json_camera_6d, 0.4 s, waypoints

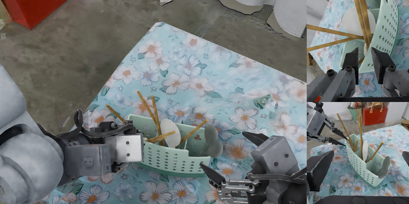R 115 78 641, -55 -36 76, 80 -50 34, 95. L -26 77 782, 53 -5 85, 7 100 1, 21. Camera 868, 0 -56 -83
{"right": {"position": [0.115, 0.078, 0.641], "rotation": [-0.258, -0.788, -0.559, 0.795, -0.502, 0.340], "gripper": 0.095}, "left": {"position": [-0.026, 0.077, 0.782], "rotation": [0.848, -0.051, -0.528, 0.067, 0.998, 0.013], "gripper": 0.021}}

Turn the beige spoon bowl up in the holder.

{"right": {"position": [0.115, 0.079, 0.641], "rotation": [-0.257, -0.787, -0.560, 0.795, -0.502, 0.340], "gripper": 0.095}, "left": {"position": [-0.021, 0.077, 0.793], "rotation": [0.849, -0.051, -0.526, 0.067, 0.998, 0.011], "gripper": 0.017}}
